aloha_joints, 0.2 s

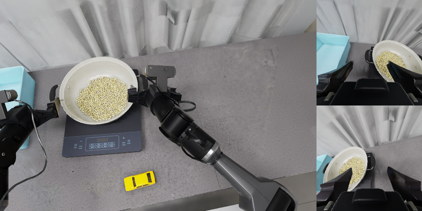R joints 40 106 -109 -29 48 58, 469 -23 198, 79 16 -59, -2 -96 -28, 99. L joints 8 89 -84 -20 37 13, 472 307 198, 81 -10 -58, -3 -99 14, 98. Camera 148 3 754, 42 -8 -90, -18 -98 0
[0.143, 1.547, -1.469, -0.346, 0.642, 0.235, 0.99, 0.694, 1.855, -1.897, -0.500, 0.838, 1.017, 0.99]

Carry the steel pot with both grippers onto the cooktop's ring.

done
